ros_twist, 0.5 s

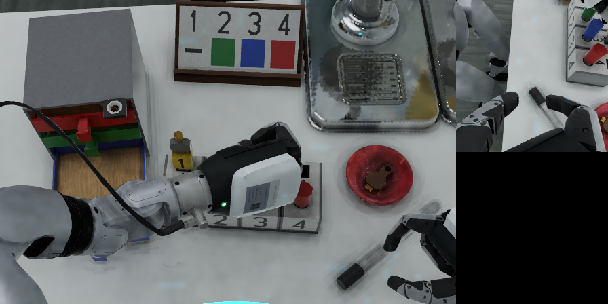R 217 -184 130, 2 70 -72, 99 6 9, 31, tips 11 109 169, 8 161 177, -1 112 105, -22 117 102, -41 128 102. L 383 -28 125, 78 -4 -63, -6 -100 -1, 33, tips 14 109 163, 20 164 177, 17 111 102, 38 117 97, 57 126 94. Camera -18 -4 843, 48 3 -88, 2 -100 -3

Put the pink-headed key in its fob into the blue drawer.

right_twist: {linear: {x: 0.000, y: 0.000, z: 0.000}, angular: {x: 0.00, y: 0.00, z: 0.00}}
right_gripper: {position: 0.036}
right_thumb: {thumb_x: 0.000, thumb_y: 0.000, thumb_z: 0.000}
right_index: {index_x: 0.000, index_y: 0.000, index_z: 0.000}
right_middle: {middle_x: 0.000, middle_y: 0.000, middle_z: 0.000}
right_ring: {ring_x: 0.000, ring_y: 0.000, ring_z: 0.000}
right_little: {little_x: 0.000, little_y: 0.000, little_z: 0.000}
left_twist: {linear: {x: 0.000, y: -0.002, z: -0.001}, angular: {x: 0.00, y: -0.01, z: 0.00}}
left_gripper: {position: 0.000}
left_thumb: {thumb_x: -0.001, thumb_y: 0.019, thumb_z: -0.008}
left_index: {index_x: -0.001, index_y: -0.027, index_z: -0.009}
left_middle: {middle_x: 0.000, middle_y: 0.000, middle_z: 0.000}
left_ring: {ring_x: 0.000, ring_y: 0.000, ring_z: 0.000}
left_little: {little_x: 0.000, little_y: 0.000, little_z: 0.000}
